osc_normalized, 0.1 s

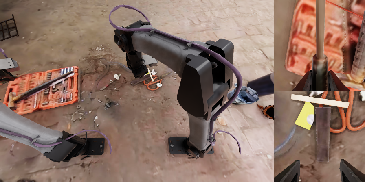R 356 -14 94, 10 -12 -99, -91 -41 -4, 51. L 316 627 120, 17 7 -98, -83 -53 -18, 19. Camera 60 -1 554, 38 0 -92, -1 -100 0

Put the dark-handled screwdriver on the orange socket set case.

[0.003, 0.012, -0.004, -0.006, 0.001, 0.002, -0.12, 0.000, 0.016, 0.000, 0.000, -0.003, -0.006, 1.00]
